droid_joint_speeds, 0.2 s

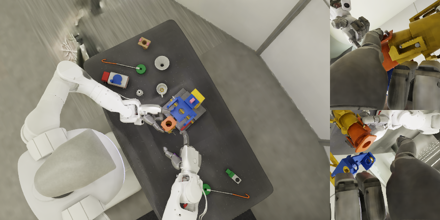R joints 124 -64 -33 111 -51 10 1, 425 -91 313, -18 66 -73, -97 -22 3, 84, tips -60 -49 198, -58 -147 197, -23 -77 97, -4 -81 91, 15 -88 82. L joints 53 -47 4 104 -46 -38 12, 445 -2 198, 20 -98 -9, 97 21 -10, 68, tips -52 60 200, -52 143 199, -21 75 100, -1 76 94, 18 83 84. Camera 385 -87 1322, 8 14 -99, 87 -50 0

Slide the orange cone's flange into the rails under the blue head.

[0.00, 0.00, 0.00, 0.00, 0.00, 0.00, 0.00, 0.09, 0.000, 0.000, 0.000, 0.000, 0.000, 0.000, 0.000, 0.000, 0.000, 0.000, 0.000, 0.000, 0.000, 0.000, 0.000, 0.00, 0.00, 0.00, 0.00, 0.00, 0.00, 0.00, 0.74, 0.000, 0.000, 0.000, 0.000, 0.000, 0.000, 0.000, 0.000, 0.000, 0.000, 0.000, 0.000, 0.000, 0.000, 0.000]
